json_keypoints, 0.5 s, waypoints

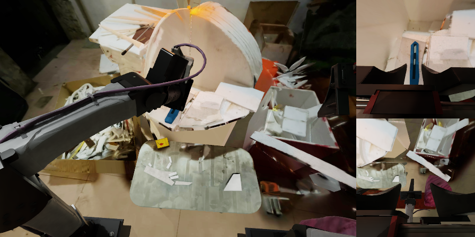R 276 -357 320, 48 -2 -87, -1 -100 2, 87. L 405 39 197, 71 -23 -66, -35 -93 -6, 43. Camera 36 1 628, 56 6 -83, 6 -100 -3
{"right": {"points": [217.8, -354.3, 424.9, 276.2, -303.5, 318.8, 275.5, -410.5, 321.1]}, "left": {"points": [318.9, 66.5, 276.1, 393.6, 9.8, 194.9, 415.6, 68.5, 198.4]}}

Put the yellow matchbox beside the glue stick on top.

{"right": {"points": [217.8, -354.3, 425.0, 276.4, -303.5, 319.0, 275.7, -410.4, 321.3]}, "left": {"points": [198.1, 77.0, 285.9, 284.2, 20.5, 216.7, 302.3, 80.7, 218.7]}}
